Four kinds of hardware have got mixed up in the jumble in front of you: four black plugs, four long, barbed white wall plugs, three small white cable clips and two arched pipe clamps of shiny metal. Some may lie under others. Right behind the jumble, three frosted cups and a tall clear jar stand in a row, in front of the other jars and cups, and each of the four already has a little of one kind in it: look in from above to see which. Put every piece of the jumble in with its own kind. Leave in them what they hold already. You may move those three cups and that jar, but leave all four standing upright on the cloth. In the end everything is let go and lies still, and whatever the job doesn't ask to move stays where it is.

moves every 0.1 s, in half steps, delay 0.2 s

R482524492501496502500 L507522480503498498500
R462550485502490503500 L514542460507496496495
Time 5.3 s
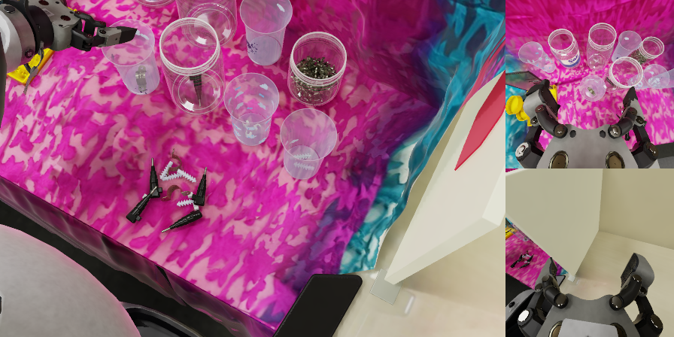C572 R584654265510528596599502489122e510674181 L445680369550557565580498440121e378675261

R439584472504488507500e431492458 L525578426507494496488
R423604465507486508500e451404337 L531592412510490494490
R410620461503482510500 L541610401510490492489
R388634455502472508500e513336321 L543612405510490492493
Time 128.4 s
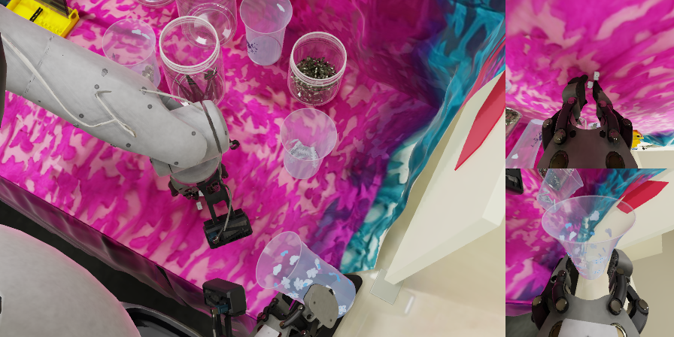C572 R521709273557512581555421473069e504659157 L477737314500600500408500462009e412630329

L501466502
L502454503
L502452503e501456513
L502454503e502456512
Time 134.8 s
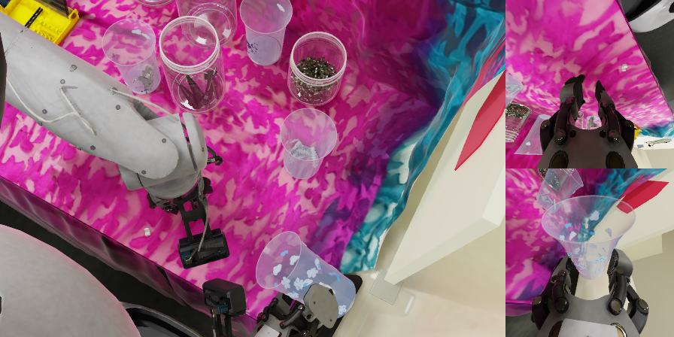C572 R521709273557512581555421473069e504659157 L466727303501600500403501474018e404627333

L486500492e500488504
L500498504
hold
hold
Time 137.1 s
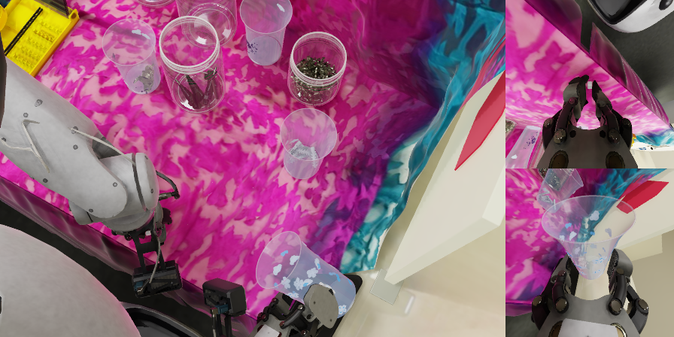C572 R521709273557512581555421473069e504659157 L455736297499600499403499476006e398630333

L505452504
L505450504
L505452504
L504472503
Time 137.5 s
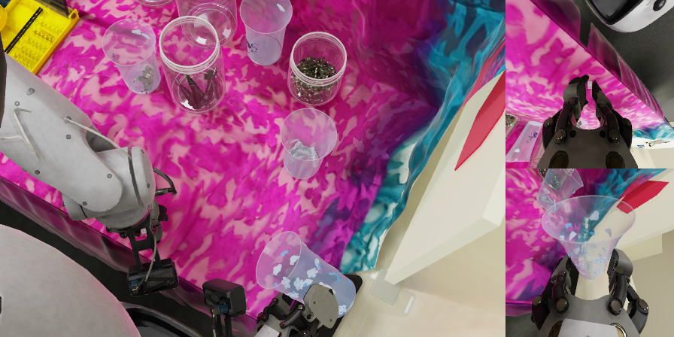C572 R521709273557512581555421473069e504659157 L454729297499600499403499476006e397627334

L506488503
L504496503e505492502
L504496503
hold
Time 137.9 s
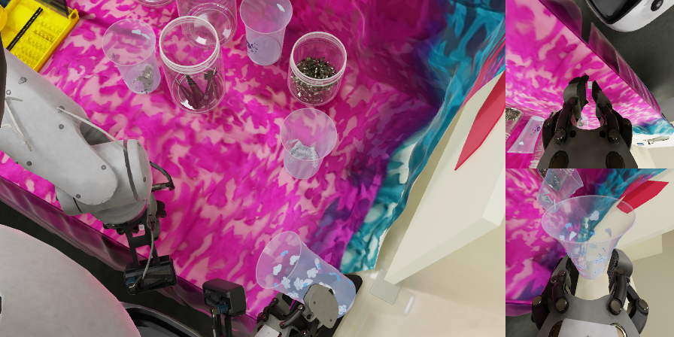C572 R521709273557512581555421473069e504659157 L455725297500600500403500477006e397625335

hold
hold
L511476496493484499496
L521452493485468497496
L538424495481450495496
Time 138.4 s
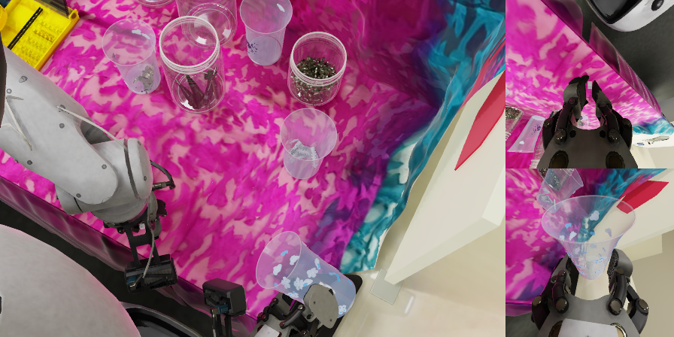C572 R521709273557512581555421473069e504659157 L456722296500600495405498469006e395623335

L545408491475440496496
L557406487474438494496
L562412488474436494496e478498501
L573424480474438494496e496514497
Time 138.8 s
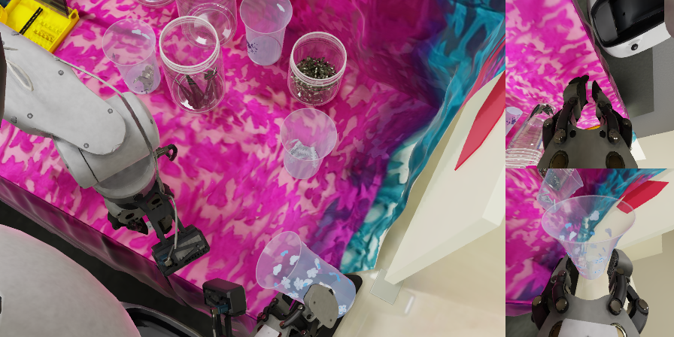C572 R521709273557512581555421473069e504659157 L465705293508597478427491432006e393620336

L586434473472436495496
L606452464473438497496
L622466460475440496496
L609498458480460497496
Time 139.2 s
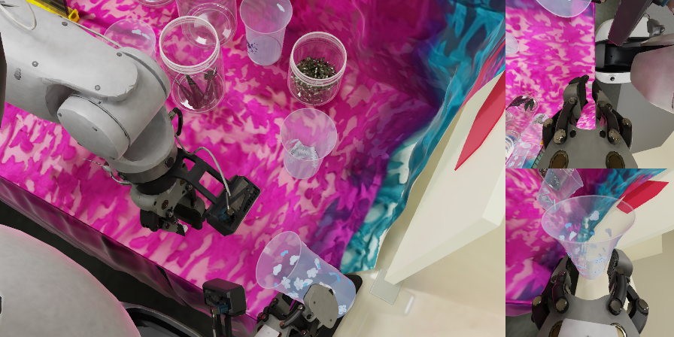C572 R521709273557512581555421473069e504659157 L481694288522592468461478410006e395623335

L592524460487478498496e567558468
L571542467495490498496e558554465
L554546470
L536538482
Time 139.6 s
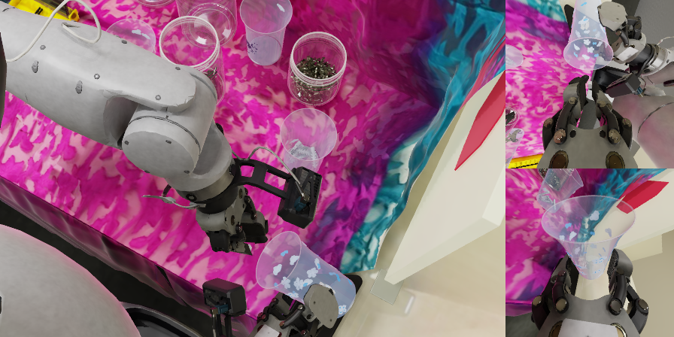C572 R521709273557512581555421473069e504659157 L502698279531588465480470407006e408631330

L521530488
L511518496
L505510497
L502504499500500500514
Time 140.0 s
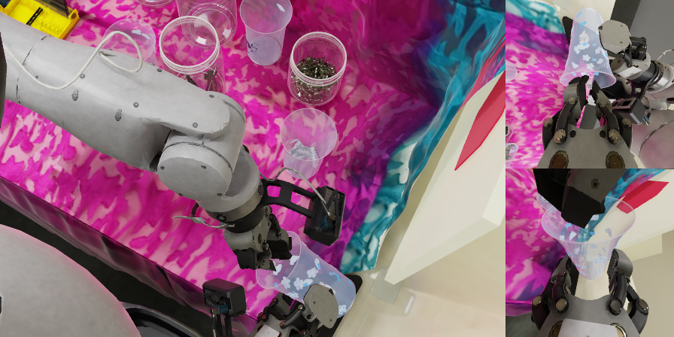C572 R521709273557512581555421473069e504659157 L506702277531588465480470407006e413634327

L502502499500500500511
L500502500500500500507
hold
hold
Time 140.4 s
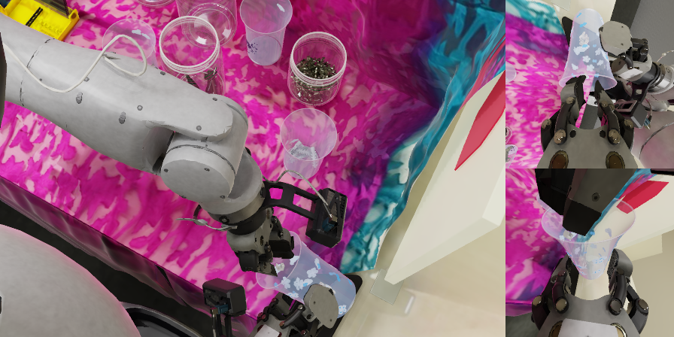C572 R521709273557512581555421473069e504659157 L506703277531588465480470407015e413635327

hold
hold
hold
hold
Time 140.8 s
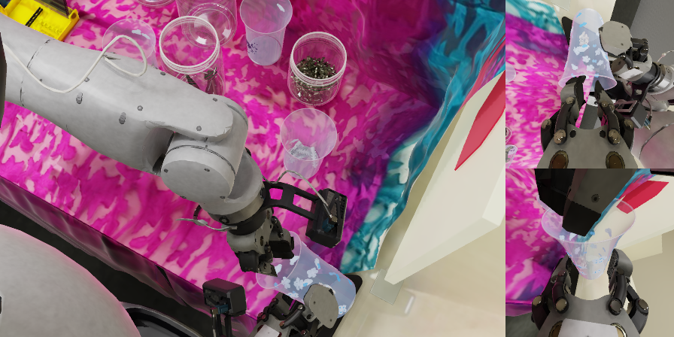C572 R521709273557512581555421473069e504659157 L506703277531588464480470407015e412634327

hold
L488484507
L476466514
L450454530504502503500
Re466496492 L430452543506504503500
Re456496490 L410480561512510505500
R504502495 L402506571516514507500e417484519
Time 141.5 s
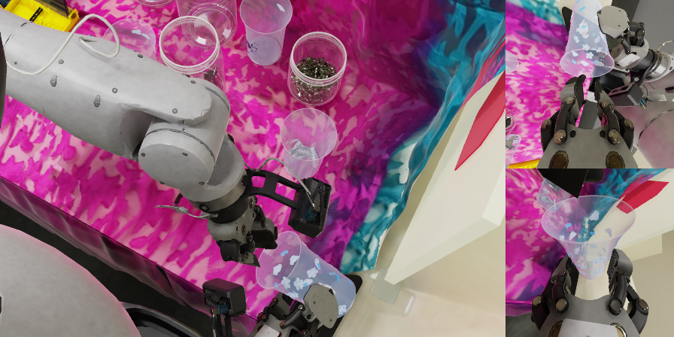C572 R521709273556512582555421473069e503659157 L494696284527590466478472407015e402630331

L395522574517514509505e416490510
L397522571516516507505
Re460496495 L396524572517516509506
Re453494494 L395524574517514511500
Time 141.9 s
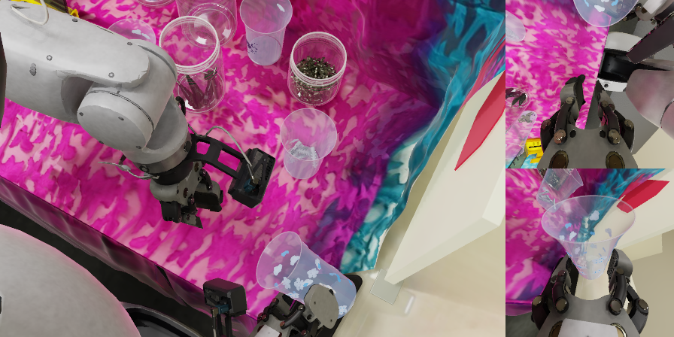C572 R521709273557512581555421473069e499659156 L475699297520594473469480407019e388626334

R486502519502492515490 L395524574517514511500
R464500547504480528490 L395524574517516509500
R441488583509466541490 L394524573517516509505
R429486606511458553490 L396524572517514509505
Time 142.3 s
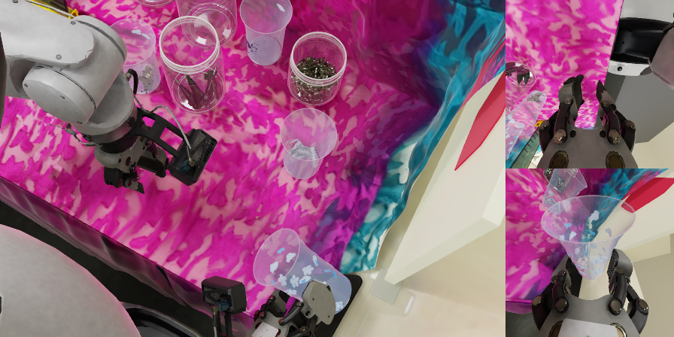C572 R516711279547520586569431479068e499660158 L451705314509598485457491410023e370621333

R431484623517470555490e505546554 L397522571517514509505
R438488631517484555490e468562575 L396522572517514509500
R443498637514504554490 L414518559514512508500
R454500640512520550490 L433514544510508506500e457500476
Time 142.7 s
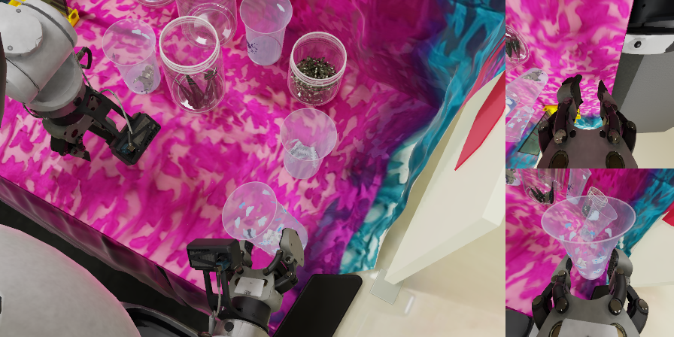C572 R503712299522528594592462490068e501667167 L432709328503600495448497415028e359618329

R458508642513526548490 L468508520505504502500e476506486
R465512643513528543490 L491502505
R488522623517522527490 L504498500
R508526605522516511490 L503498501
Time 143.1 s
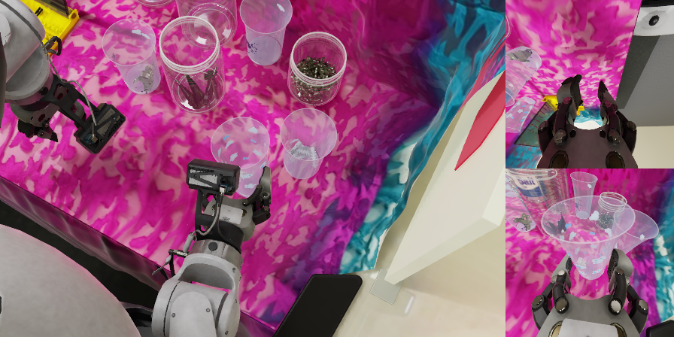C572 R495716328528530591596496472068e487678192 L424712333500600500445500417028e352617326

R522534572514512501490 L503498501
R517528555510508501490 L503498501
R510516534508506502490
R506508519504502503490
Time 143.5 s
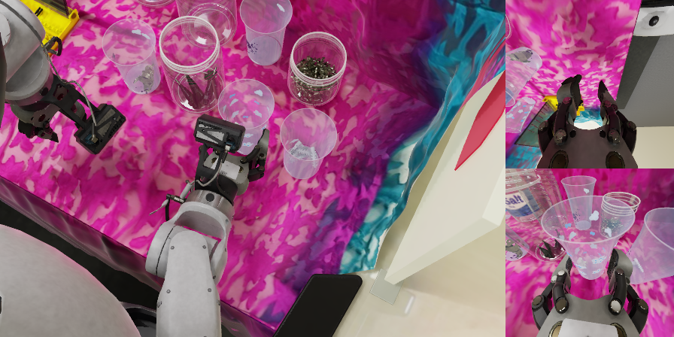C572 R498723342535523591594499465068e483680209 L424711333500600500445500417028e352617326

R500502509
R500500504
hold
hold
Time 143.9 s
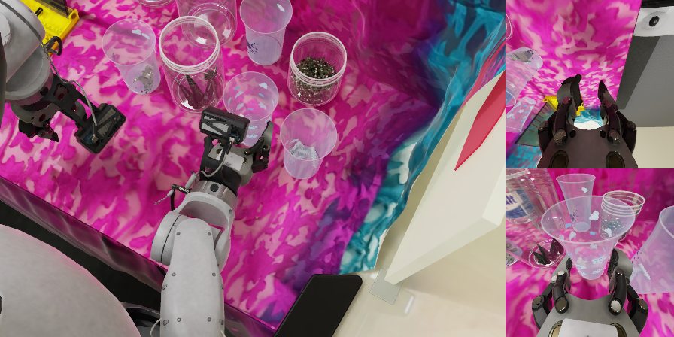C572 R499724343535522591594499465068e483680212 L424711333500600500445500417028e352617326

hold
hold
R496500497
R497500499
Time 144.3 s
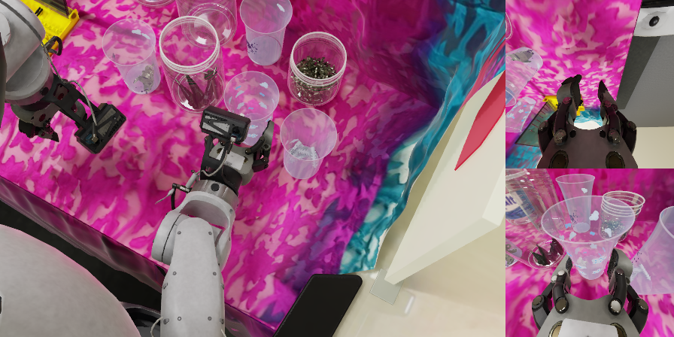C572 R499724344535522591593500464068e482680213 L424711333500600500445500417028e352617326

hold
R498500501503500501514
R498500501503500501511
R500500500500500500508
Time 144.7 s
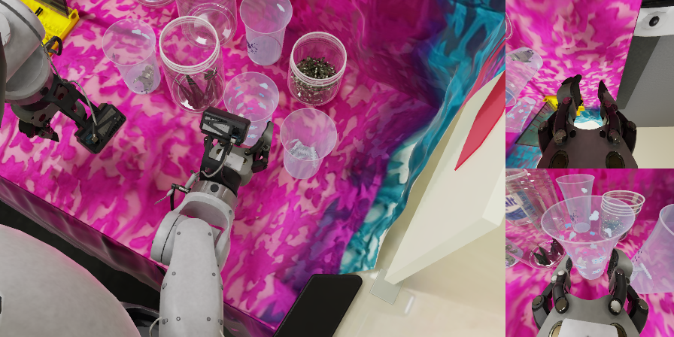C572 R498724343535521591593501464073e482679213 L424711333500600500445500417028e352617326

hold
R501496502
hold
R500498500500500500510
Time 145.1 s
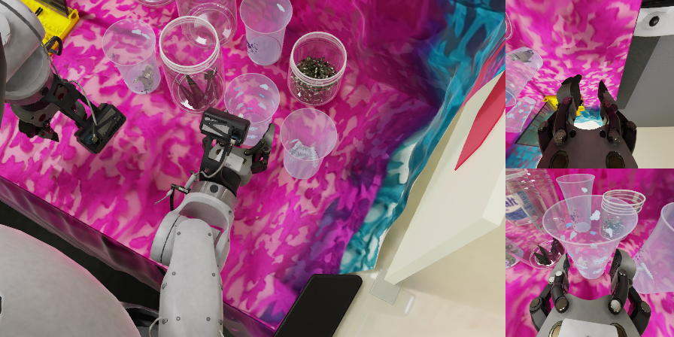C572 R498724343535522591593501464078e482679213 L424711333500600500445500417028e352617326

R500500500500500500510
R500498500500500500507
hold
hold
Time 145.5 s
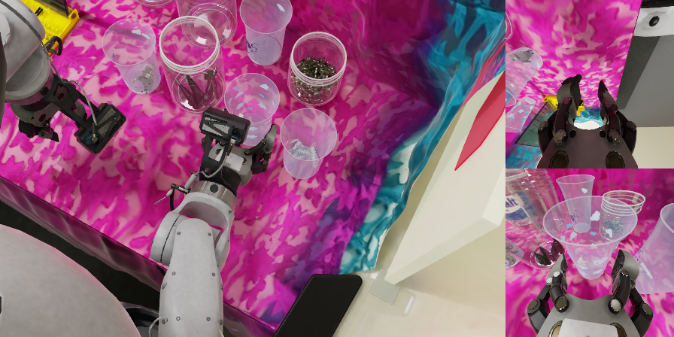C572 R499724344535521591593501464087e482679213 L424711333500600500445500417028e352617326

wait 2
R495498487
R490494474
R482492455498500501500
R477488442496500500500
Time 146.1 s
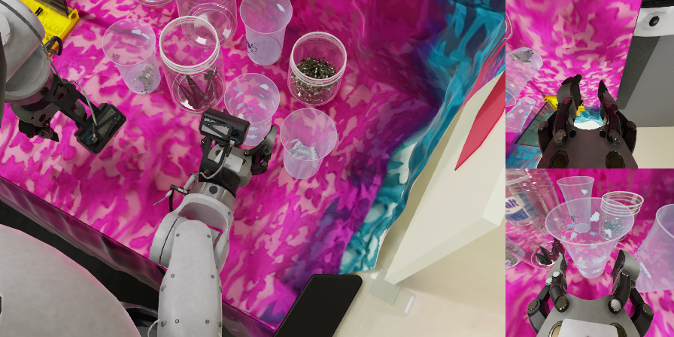C572 R498723341535521591593501464088e481679209 L424711333500600500445500417028e352617326

R478468432482494505500
R481452426469490510500
R497436445475486509500
R503440464482484508500
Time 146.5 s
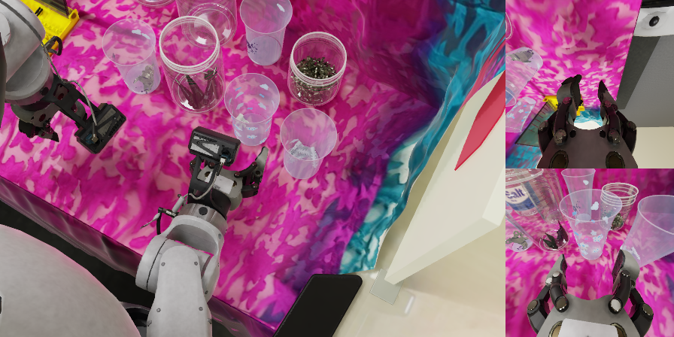C572 R494718328531536588594500467088e481678197 L424711333500600500445500417028e352617326

R509464483492492502500
R507484496
hold
hold
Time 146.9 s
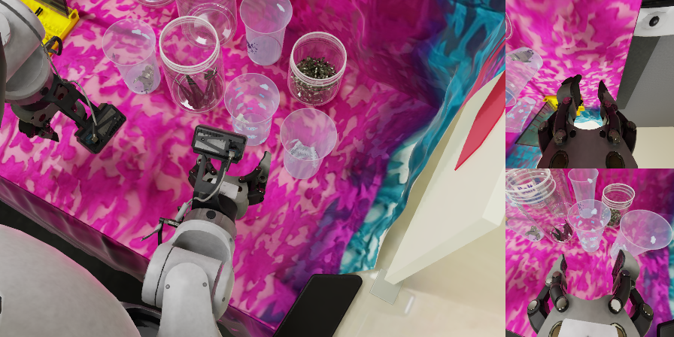C572 R494711324524543587596501473088e484678190 L424711333500600500445500417028e352617326

hold
hold
hold
hold
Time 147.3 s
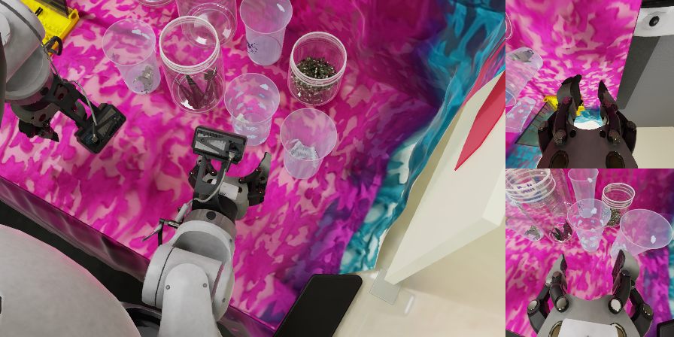C572 R494711324524543587596501474088e484678190 L424711333500600500445500417028e352617326

hold
hold
hold
hold
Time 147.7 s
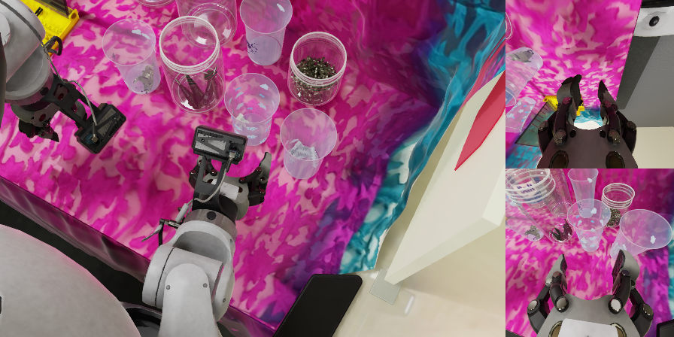C572 R494711324524543587596501474088e484678190 L424711333500600500445500417028e352617326

hold
hold
hold
hold
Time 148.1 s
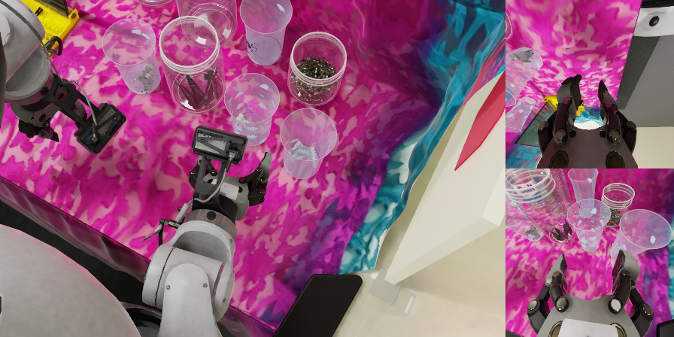C572 R494711324524543587596501474088e484678190 L424711333500600500445500417028e352617326

done
